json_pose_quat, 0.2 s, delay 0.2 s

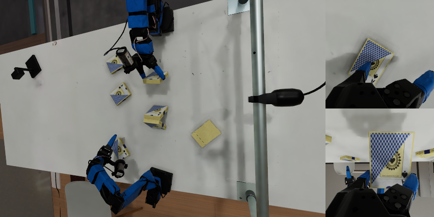R 9 -95 100, 7 84 -54, -100 7 -1, 64. L 208 197 61, 21 -10 -97, -40 -92 1, 82. Camera -251 -32 645, 36 7 -93, -93 -1 -36
{"right": {"position": [0.009, -0.095, 0.100], "rotation": [0.354, -0.600, 0.642, 0.322], "gripper": 0.064}, "left": {"position": [0.208, 0.197, 0.061], "rotation": [0.028, 0.972, -0.202, 0.114], "gripper": 0.082}}

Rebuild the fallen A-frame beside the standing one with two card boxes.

{"right": {"rotation": [0.353, -0.600, 0.642, 0.322], "gripper": 0.023}, "left": {"position": [0.226, 0.228, 0.045], "rotation": [-0.009, 0.896, -0.439, 0.062], "gripper": 0.083}}
